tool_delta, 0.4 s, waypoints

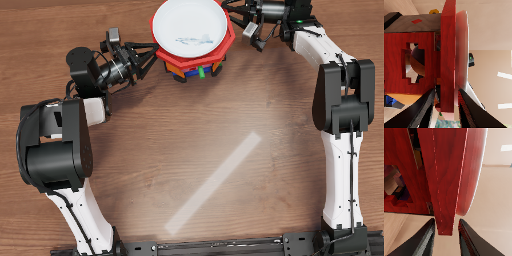R 74 689 563, -99 4 14, -4 -100 -1, 29. L -105 696 444, 84 4 54, 4 -100 1, 29. Camera 850, -2 94 33, 100 2 0

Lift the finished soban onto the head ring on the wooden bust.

R504500486500500501501 L499512489499499505501
